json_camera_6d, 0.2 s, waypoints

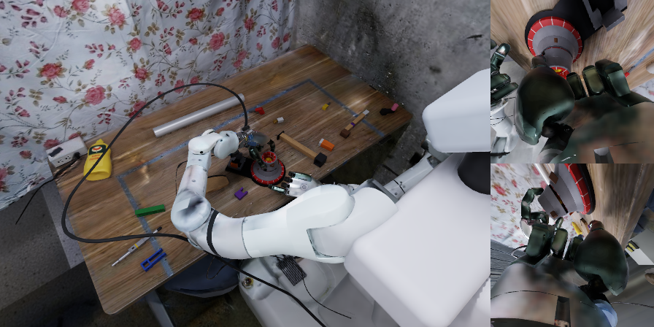R 109 91 1112, -75 16 64, 64 39 66, 33, tips 41 -135 244, 42 -178 244, 37 -138 147, 59 -137 142, 72 -143 123. L 81 -15 1148, 24 67 71, 37 -73 57, 62, tips -39 137 233, -38 214 231, -9 153 138, 12 156 132, 27 165 118. Camera 1002, 0 -59 -81
{"right": {"position": [0.109, 0.091, 1.112], "rotation": [0.152, -0.905, 0.396, 0.643, 0.395, 0.656], "gripper": 0.033, "thumb": [0.041, -0.135, 0.244], "index": [0.042, -0.178, 0.244], "middle": [0.037, -0.138, 0.147], "ring": [0.059, -0.137, 0.142], "little": [0.072, -0.143, 0.123]}, "left": {"position": [0.081, -0.015, 1.148], "rotation": [-0.897, -0.130, 0.422, 0.374, -0.732, 0.569], "gripper": 0.062, "thumb": [-0.039, 0.137, 0.233], "index": [-0.038, 0.214, 0.231], "middle": [-0.009, 0.153, 0.138], "ring": [0.012, 0.156, 0.132], "little": [0.027, 0.165, 0.118]}}

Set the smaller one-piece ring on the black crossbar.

{"right": {"position": [0.109, 0.091, 1.112], "rotation": [0.151, -0.905, 0.397, 0.643, 0.395, 0.656], "gripper": 0.035, "thumb": [0.041, -0.136, 0.244], "index": [0.042, -0.178, 0.244], "middle": [0.037, -0.138, 0.147], "ring": [0.059, -0.137, 0.142], "little": [0.072, -0.143, 0.123]}, "left": {"position": [0.080, -0.013, 1.152], "rotation": [-0.898, -0.133, 0.420, 0.374, -0.733, 0.568], "gripper": 0.019, "thumb": [-0.039, 0.137, 0.233], "index": [-0.038, 0.214, 0.231], "middle": [-0.009, 0.153, 0.138], "ring": [0.012, 0.156, 0.132], "little": [0.027, 0.165, 0.118]}}
